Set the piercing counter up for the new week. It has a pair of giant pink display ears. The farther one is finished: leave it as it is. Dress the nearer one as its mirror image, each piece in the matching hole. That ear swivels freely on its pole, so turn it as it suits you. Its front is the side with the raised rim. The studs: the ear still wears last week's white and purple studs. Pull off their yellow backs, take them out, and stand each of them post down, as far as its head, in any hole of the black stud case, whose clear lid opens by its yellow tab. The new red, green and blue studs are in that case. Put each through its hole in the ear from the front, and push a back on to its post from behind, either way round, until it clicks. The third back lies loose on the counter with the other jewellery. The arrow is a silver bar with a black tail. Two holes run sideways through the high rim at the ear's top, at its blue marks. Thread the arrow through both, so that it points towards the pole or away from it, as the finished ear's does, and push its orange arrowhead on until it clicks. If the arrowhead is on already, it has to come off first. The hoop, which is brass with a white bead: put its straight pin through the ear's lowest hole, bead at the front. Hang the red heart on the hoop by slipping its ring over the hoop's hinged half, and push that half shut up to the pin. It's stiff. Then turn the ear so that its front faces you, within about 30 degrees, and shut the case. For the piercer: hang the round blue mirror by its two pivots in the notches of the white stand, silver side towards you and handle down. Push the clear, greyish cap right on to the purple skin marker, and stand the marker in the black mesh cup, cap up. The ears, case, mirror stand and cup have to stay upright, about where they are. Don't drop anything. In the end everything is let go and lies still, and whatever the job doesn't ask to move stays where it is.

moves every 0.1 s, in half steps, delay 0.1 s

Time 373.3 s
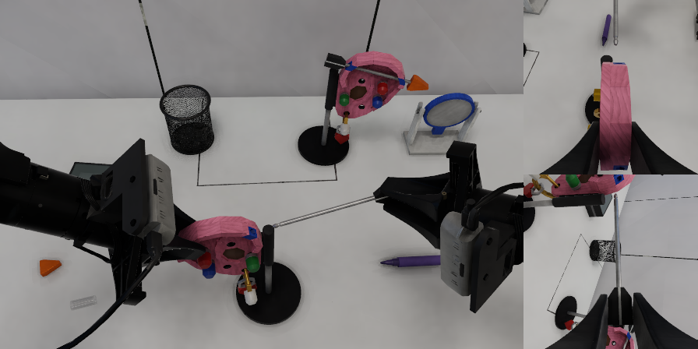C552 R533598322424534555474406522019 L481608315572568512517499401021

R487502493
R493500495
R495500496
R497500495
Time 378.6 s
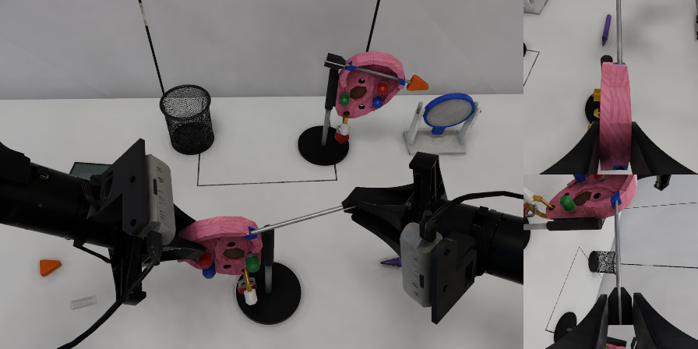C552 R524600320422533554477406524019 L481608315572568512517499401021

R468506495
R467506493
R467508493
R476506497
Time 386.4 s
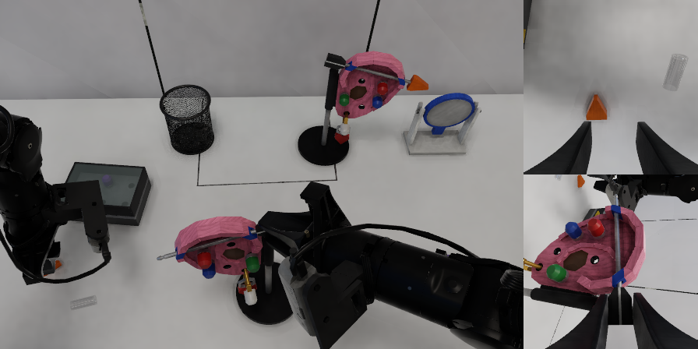C552 R501605316422533554476406523019 L421643328483598491531497405036

L472514511500498513500
L476512510501498511500
L477510512501500511500
L476510510500500509500
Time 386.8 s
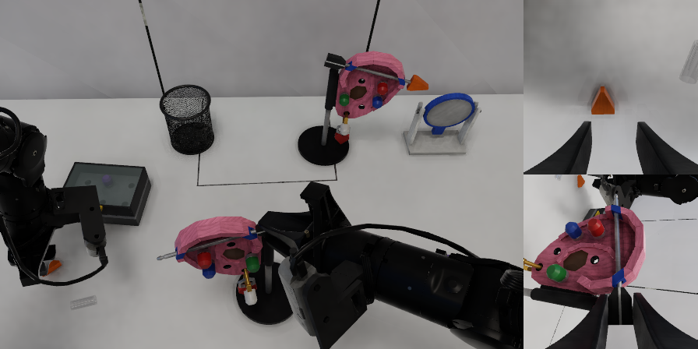C552 R501605316422533554476406523019 L418645329478597490532498405036

L476508510500500509500
L481506510500498509500
L486502512502498508500
L490500510
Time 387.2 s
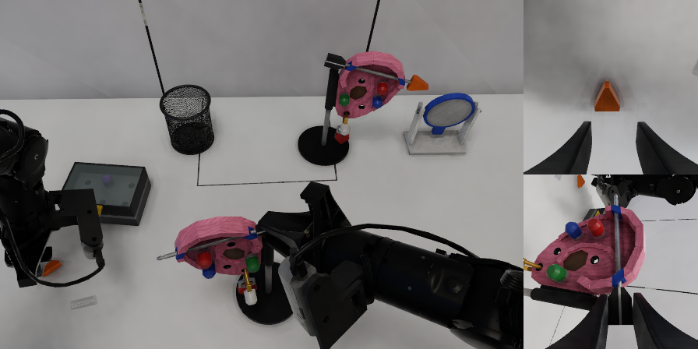C552 R501605316422533554476406523019 L415647329475596489532498405036

L493500508
L495500507
L496500509
L495500507
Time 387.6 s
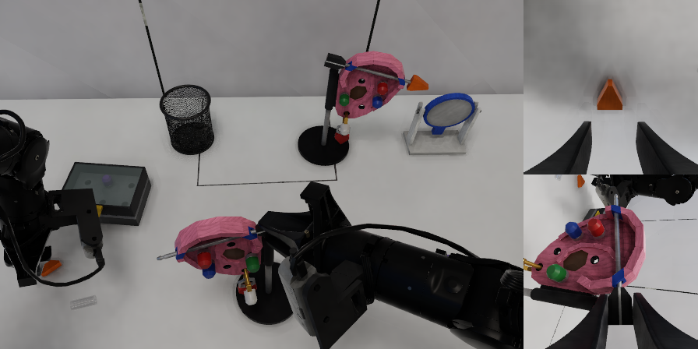C552 R501605316422533554476406523019 L414647330473596489533499406036

L496500505
hold
hold
hold
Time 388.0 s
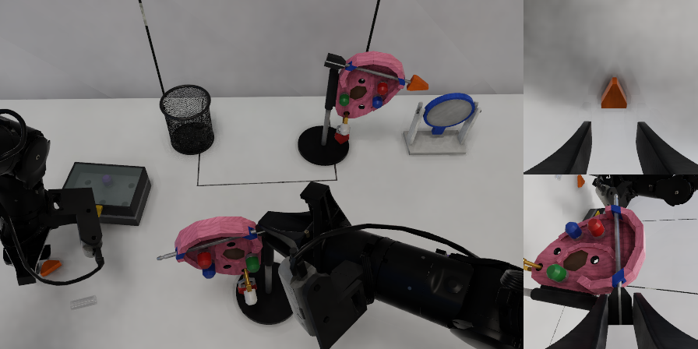C552 R501605316422533554476406523019 L414647330472596490533499406036

L504512503
L504520503
L505524502
L504524500
L505522497
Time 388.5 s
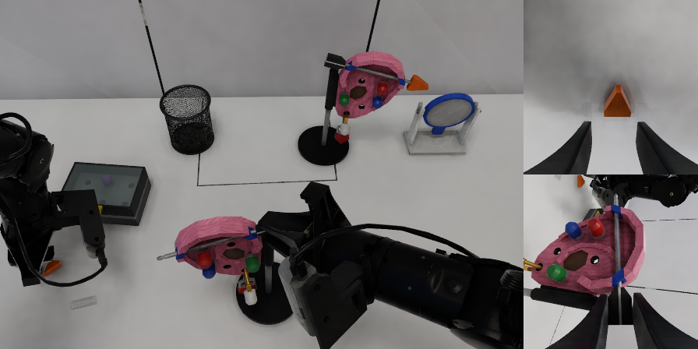C552 R501605316422533554476406523019 L414650331472596490534500406036

L503520494
L502520492
L502522492
L502516490
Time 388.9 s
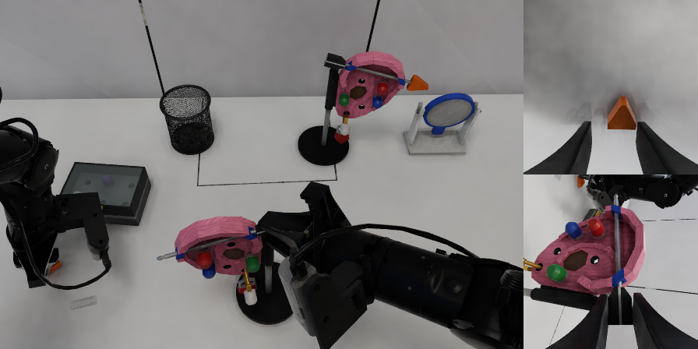C552 R501605316422533554476406523019 L414652332472596491534501406036

L502512490
L503510489
L503510489
L502510487
L502510487
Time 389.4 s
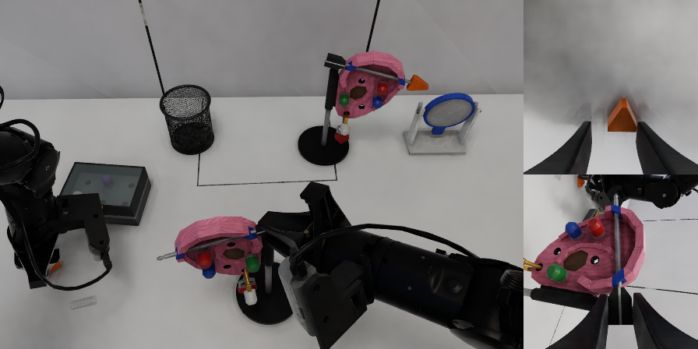C552 R501605316422533554476406523019 L414653332472596491534501406036

L502508490
hold
hold
hold
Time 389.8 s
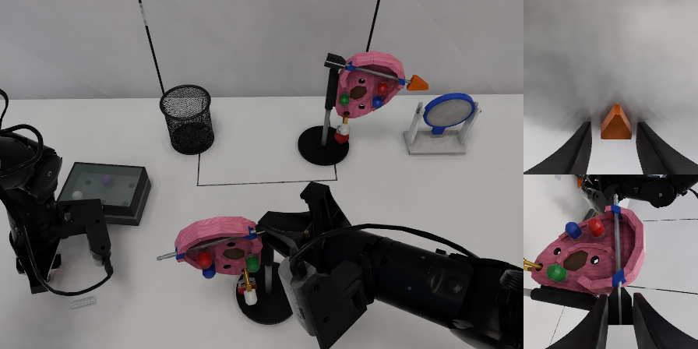C552 R501605316422533554476406523019 L415655331472596490533500406036

L500498500500500500464
L500498500500500500464
L500498500500500500478
L500498500500500500478
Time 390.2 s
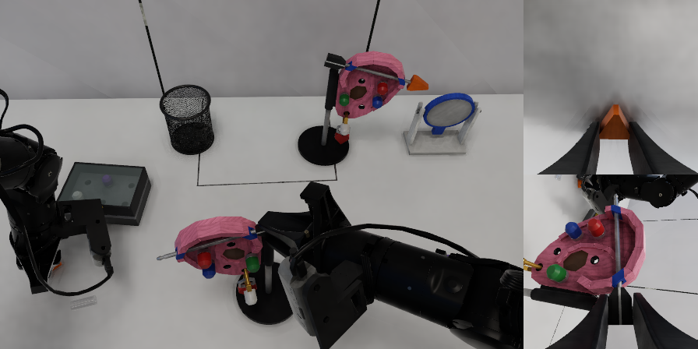C552 R501605316422533554476406523019 L415655331472596490533500406023

L500498500500500500479
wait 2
L501454497500498500490
L503412496501494497490
L507420492502480495490
L513452491502466492490
L517484484500454491490
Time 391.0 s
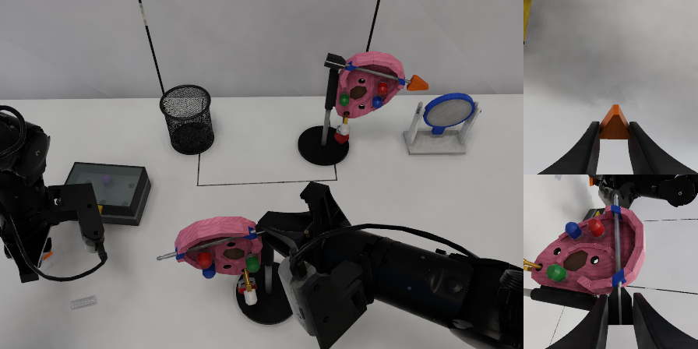C552 R501605316422533554476406523019 L415645330473596489538500407023

L518494483500448491490
L518496486502446490490
L516498487502446490490
L516496487502446490490
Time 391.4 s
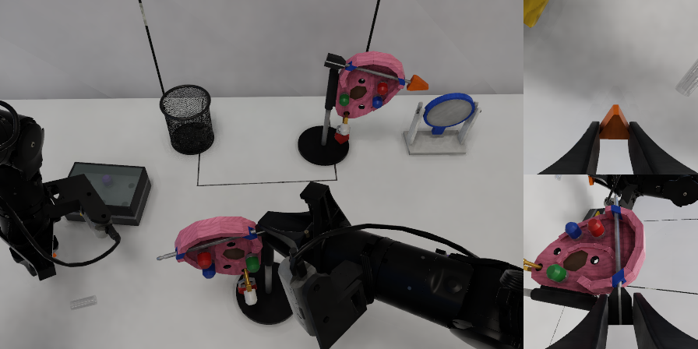C552 R501605316422533554476406523019 L418644327481597483560498420023

L518496486500446491490
L518496488500446491490
L518494488500446491490
L518494488500446491490
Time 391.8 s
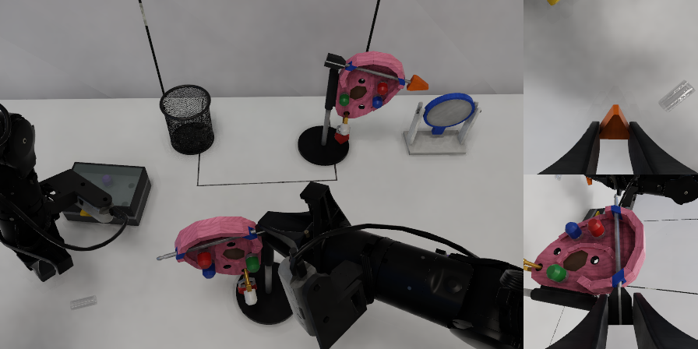C552 R501605316422533554476406523019 L421645324490597479580495440023

L518492486498446492490
L519492485498446492490
L521492484498446492490
L522490486498446492490
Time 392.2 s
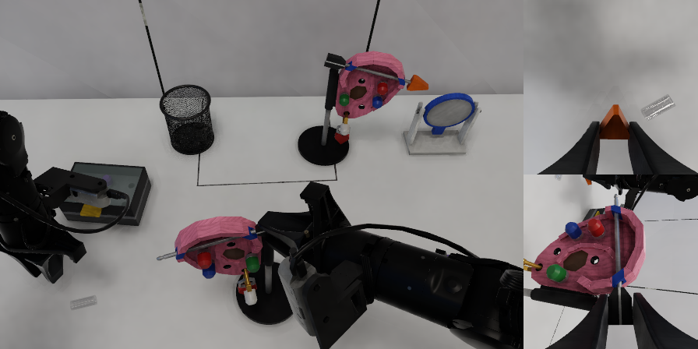C552 R501605316422533554476406523019 L423644322500597477593492465023

L523488488496446493490
L524486490496446493490
L524486490495446491490
L524484490495446491490
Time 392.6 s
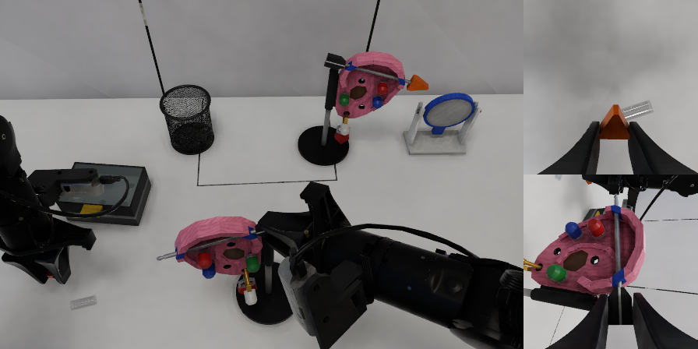C552 R501605316422533554476406523019 L427643321509597477599489493023

L525482491495446491490
L529480491495446491490
L530478493496446493490
L533476494495446491490
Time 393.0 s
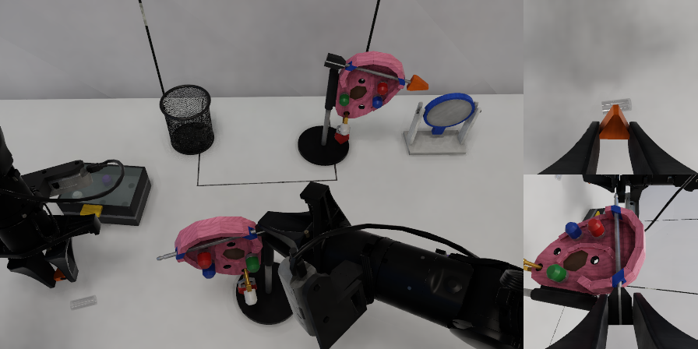C552 R501605316422533554476406523019 L431641319518596479597486522023

L535474493495446491490
L537472494495446491490
L537470494495446491490
L538468495494446492490
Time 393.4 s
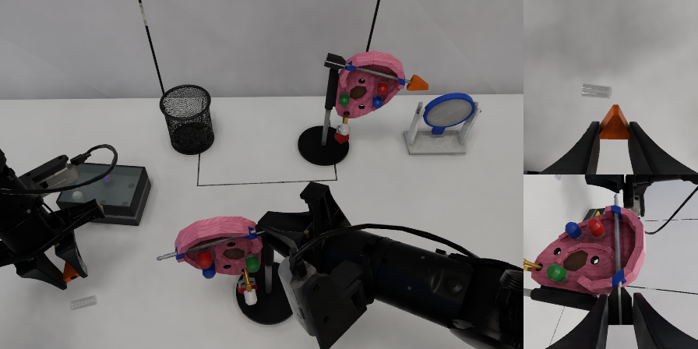C552 R501605316422533554476406523019 L436637317527595484586484549023

L543466495495448491490
L546464493494448489490
L547462491494448489490
L548460492493448490490
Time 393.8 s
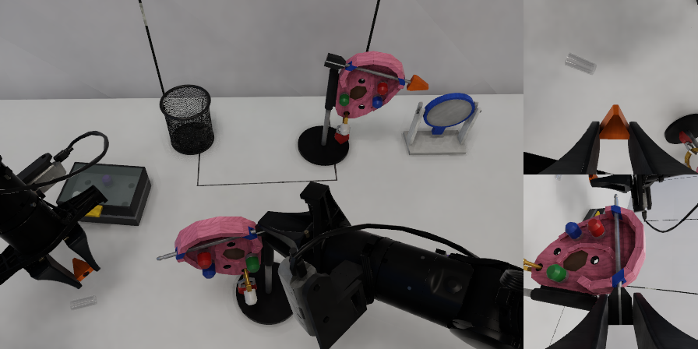C552 R501605316422533554476406523019 L443632316534593489568484572023

L548458492493448490490
L549458490494448489490
L550458487493448488490
L548458488493446488490
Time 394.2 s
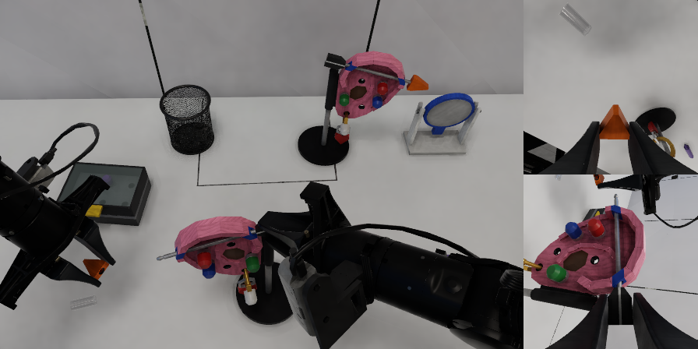C552 R501605316422533554476406523019 L450625313540592495545485588023

L547458491494446489490
L544460493494446489490
L541460492494446489490
L535464493494446489490
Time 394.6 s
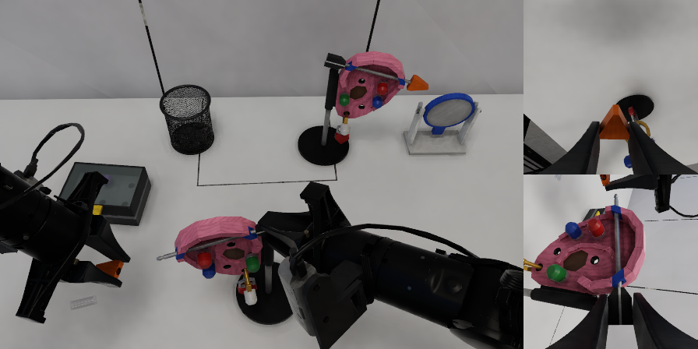C552 R501605316422533554476406523019 L458619310544590503518488598023

L531468495494448489490
L528476501495458491490
L526482506498470492490
L521486509500480496490
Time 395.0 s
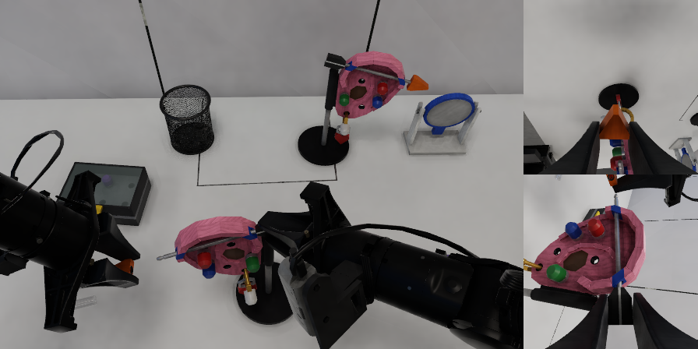C552 R501605316422533554476406523019 L463615309545588511493492599023

L519488510503484496490
L517488511503486496490
L516486514504488498490
L516486512504488498490
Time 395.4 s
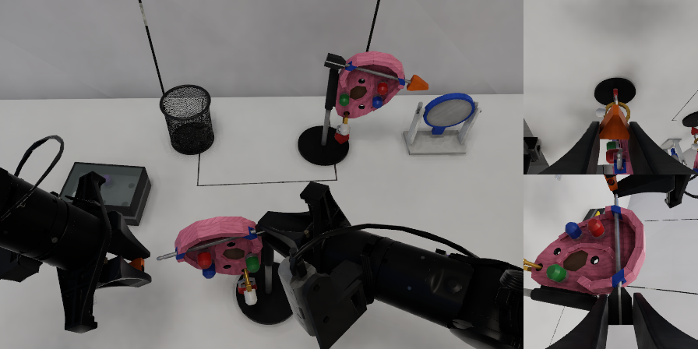C552 R501605316422533554476406523019 L466614308546588513485494599023

L511486512505492497490
L506488515505494497490
L503488514506496499490
L503488514506496499490
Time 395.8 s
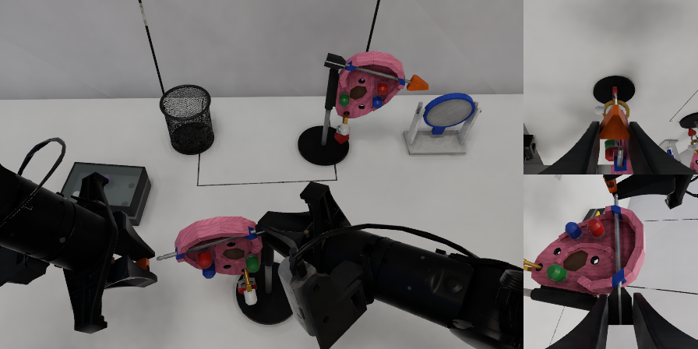C552 R501605316422533554476406523019 L467614308545588513482494598023

L503488514506498499490
L502488512505498497490
L501492511
L501496506
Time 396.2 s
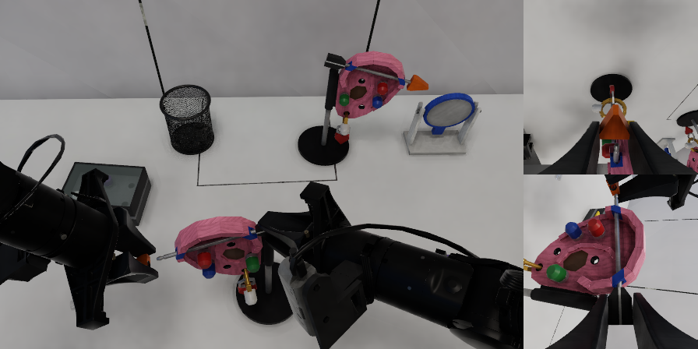C552 R501605316422533554476406523019 L468613309545588515481493598023

L502496504
hold
hold
hold
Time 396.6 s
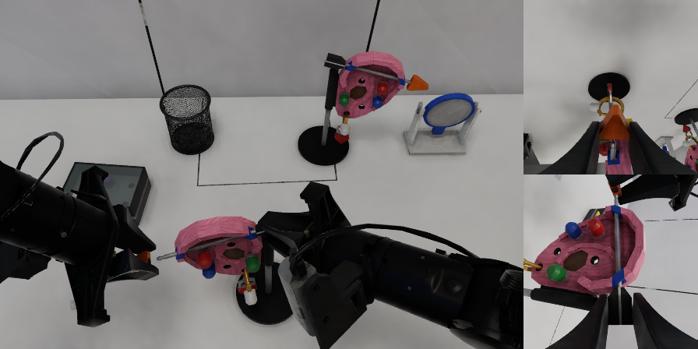C552 R501605316422533554476406523019 L468612310545588516481492598023

hold
L504498500
L509498500
L514496501
L517498502
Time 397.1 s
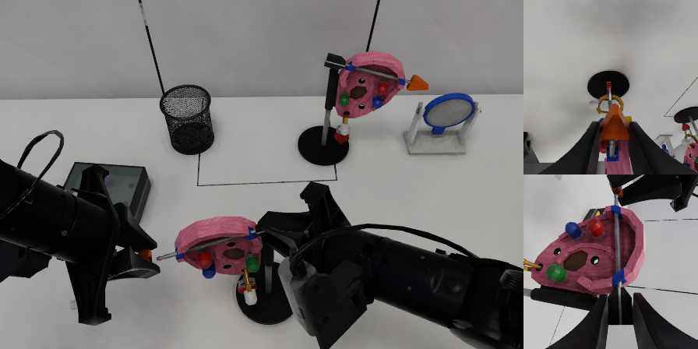C552 R501605316422533554476406523019 L469612310546587516480492598023

L512500501
L512504501
L515504503
L515504503
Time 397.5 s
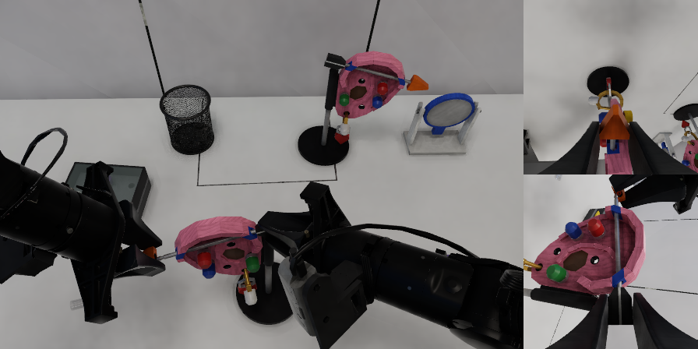C552 R501605316422533554476406523019 L470611310546587517480491598023

L520502503
L524500503
L519498506
L513500502
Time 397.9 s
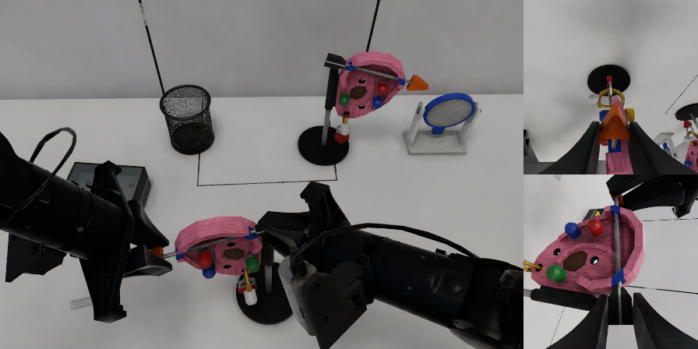C552 R501605316422533554477406523019 L472611310545588516480492598023

L508500502
L506502503
L505502502
L505502502
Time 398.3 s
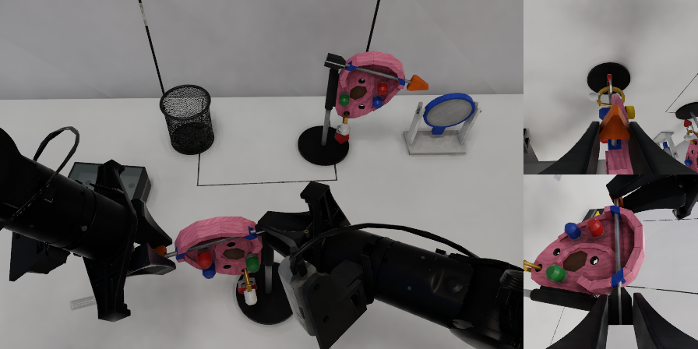C552 R501605316422533554477406523019 L473611311546587516480492598023

L503502501
hold
hold
hold
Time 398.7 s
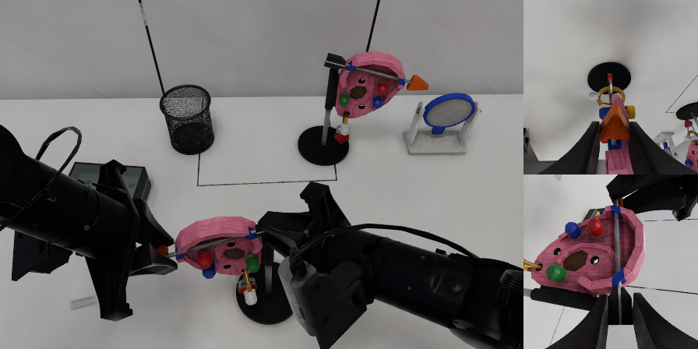C552 R501605316422533554476406523019 L473611311546588516480492598023

hold
L503500501
L505500502
L505500502
L505500502
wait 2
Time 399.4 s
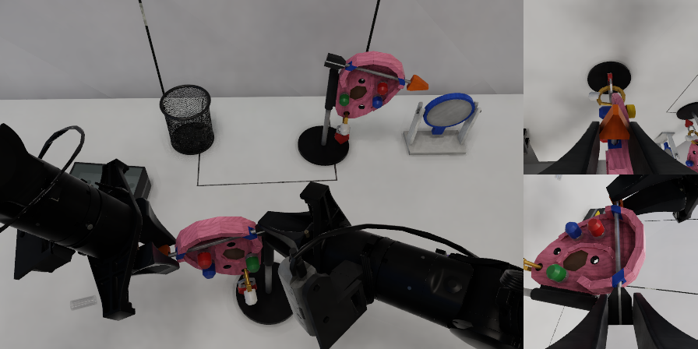C552 R501605316422533554476406523019 L474611311545588516481492598023

hold
R500500500500502500514 L503500501500500500514
R500500500500502500510 L502500499500500500510
R500500500500502500507 L500500500502500499507
L496504497
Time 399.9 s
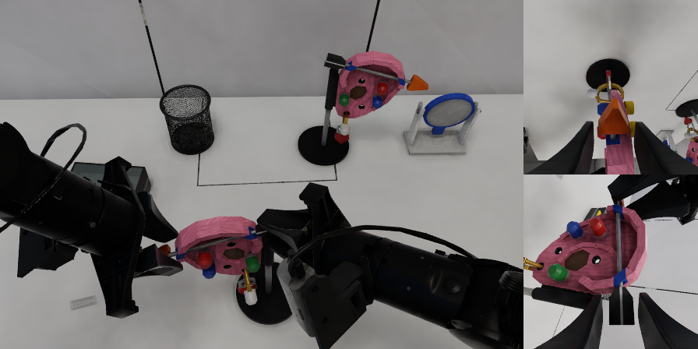C552 R501605316423533554475406523029 L475610311546587517481491598033

L495506496
L493506495
L493506495
L495504496
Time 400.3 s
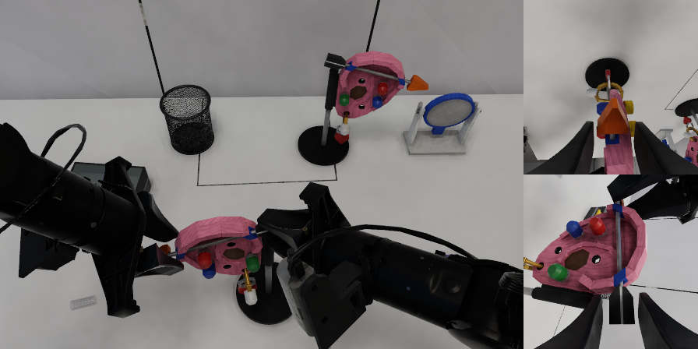C552 R501605317423533555476406523029 L475611311546587517480491598033

R526498484496504497500 L478478496501504502500
R550496471493506495500 L461452498504506503500
R559498466490508494500 L455442497505510504500
R555516475481514490500 L450460508511522508500
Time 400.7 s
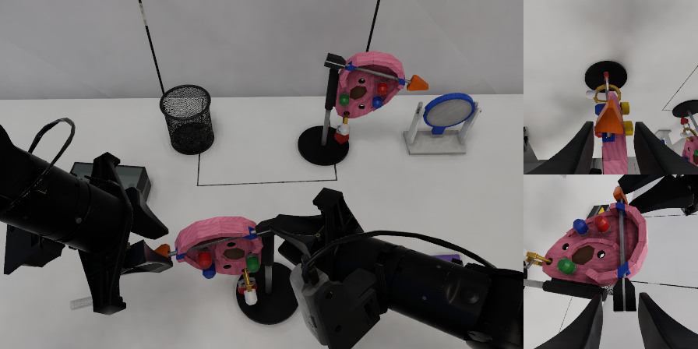C552 R506605313425535555475407526029 L471607312546587517481491598033

R553534485474522485500 L443486521517534511500
R548544497469528480500 L443506526520542512500
R545546503466528479500 L450514525520546512500
R541542512465528480500 L461520516516548512500
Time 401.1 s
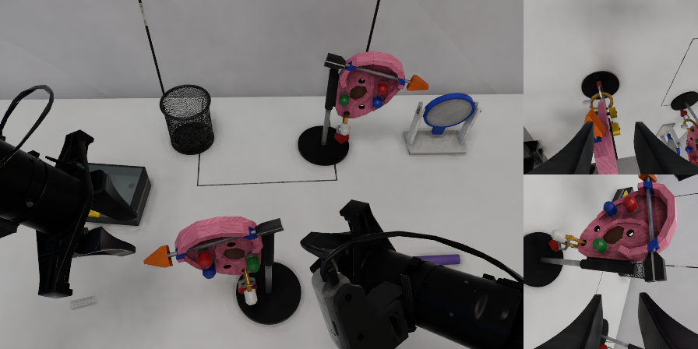C552 R514611311436550558471414542029 L462605315544588518497481598033

R534534518466528482500 L468524508514550513500
R536536524464528483500 L474528502511550512500
R539544527461528482500 L477530499511550512500
R547548529460526480500 L480534492509550513500
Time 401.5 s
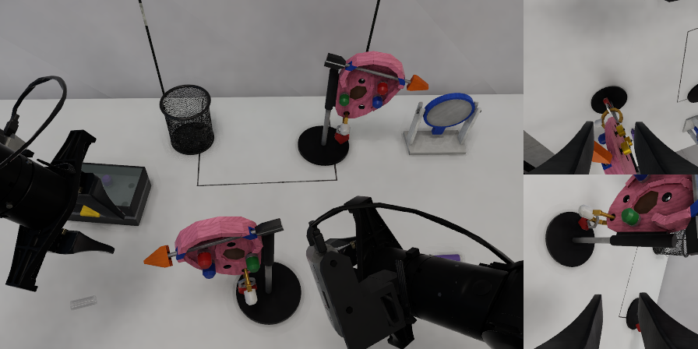C552 R520618313451568555470428562029 L456609317542589515524473593033

R549550528462524480500 L482538487508550511500
R556550529463524481500 L483540484507548512500
R562550531463524481500 L482542483506548515500
R566548530465524480500 L482540483506548515500
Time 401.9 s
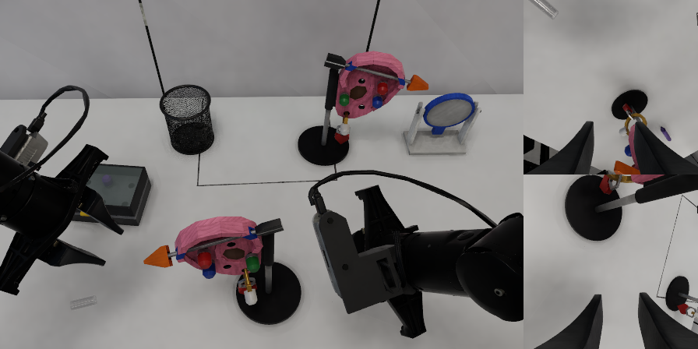C552 R529626318467584544473447580029 L454614316541591509549470582033

R569546531465524480500 L482538483505548513500
R552532522475518486500 L485528490503536510500
R557532522477516487500 L485528490503534510500
R563534525475516486500 L484530488504534512500
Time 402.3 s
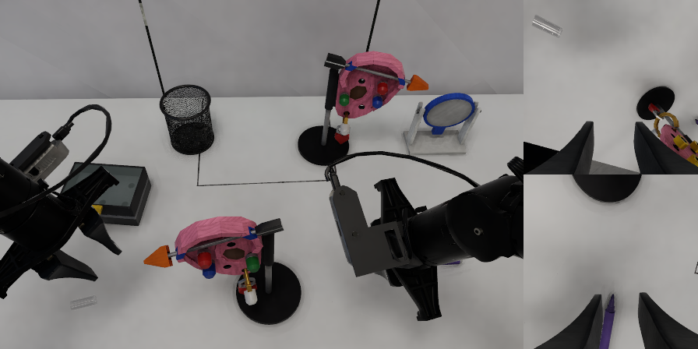C552 R538634322480593531480465591029 L452619314537593502568471567033

R561532524476514485500 L485526490503532510500
R564532522476514485500 L484526491503532510500
R570534521476514485500 L483526493506534511500
R571534523476514485500 L483526493504532512500
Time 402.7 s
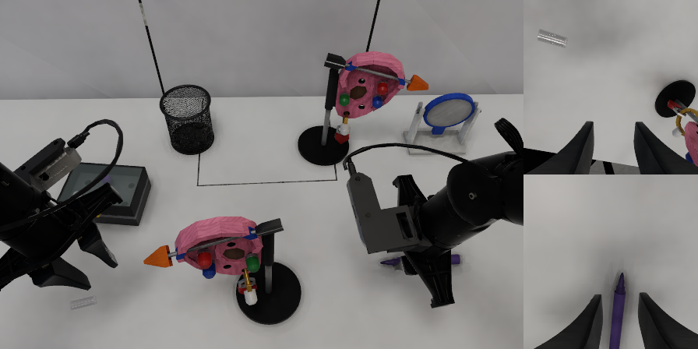C552 R547640326488597520487479597029 L450623312533594498579473554033

R575536521475514486500 L481526494503532510500
R579538521475512486500 L481524494503534510500
R583538519474512485500 L480524492503534510500
R560524511481508490500 L474526494504540512500
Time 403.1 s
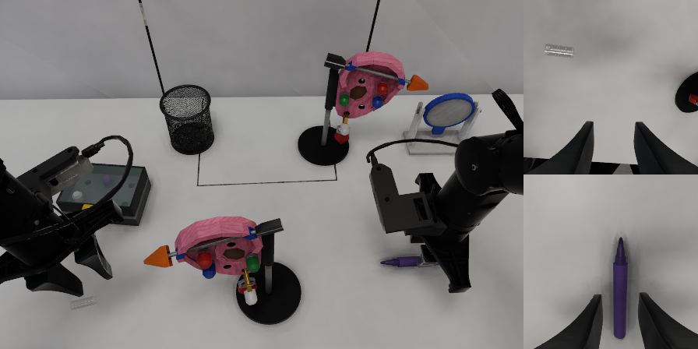C552 R559647330496600507496493600029 L447626311529596495589476539033

R534510504489502492500 L469530494505544513500
R516500500 L465530494505548513500
R510498502 L463530495505550513500
R509498500 L461526496502550512500
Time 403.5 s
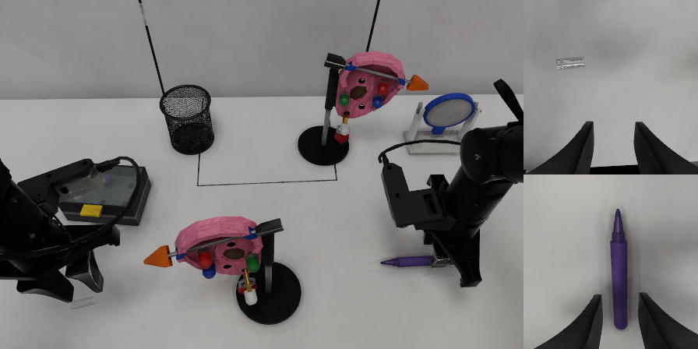C552 R563649331499600501498499600029 L443630310522597491597480517033

R509498500 L458526498502550512500
R509498500 L456524498500550513500
R507500501 L457522500500552513500
L456522503499552512500
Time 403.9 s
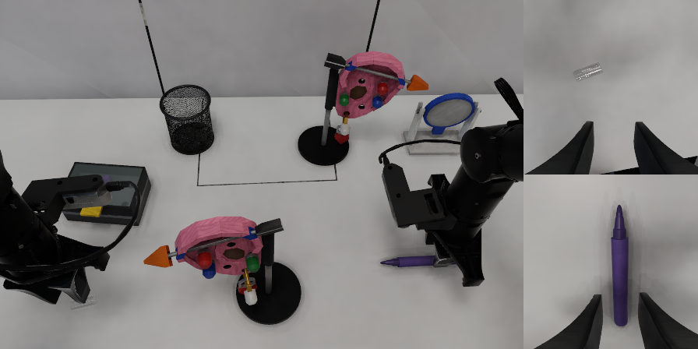C552 R564649331500600501497499600029 L437633309513598488598485489033

L455520506499550512500
L455518508499550512500
L456514510499550512500
L457512514499550512500
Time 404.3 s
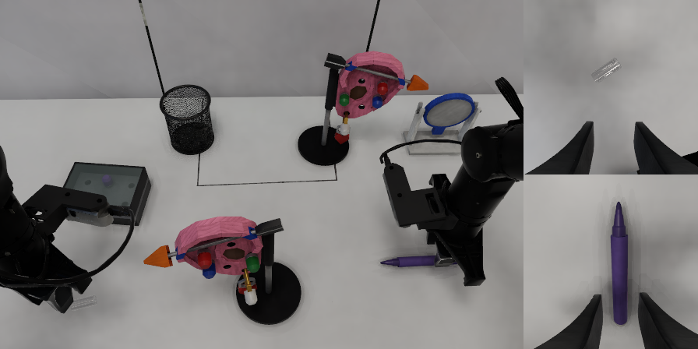C552 R565649331500600500497500600029 L431637309505599484592490463033

L461512516499550512500
L465512519499550512500
L469514519499552512500
L476514519498552513500
